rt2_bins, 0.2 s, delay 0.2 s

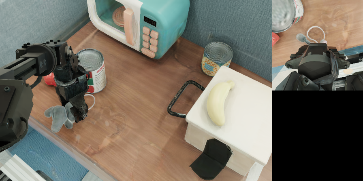R 203 143 46, -5 -4 -100, -21 -98 5, 38. Camera 23 -168 597, 44 36 -82, 63 -77 0

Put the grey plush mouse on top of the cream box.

0 128 128 128 128 128 128 255
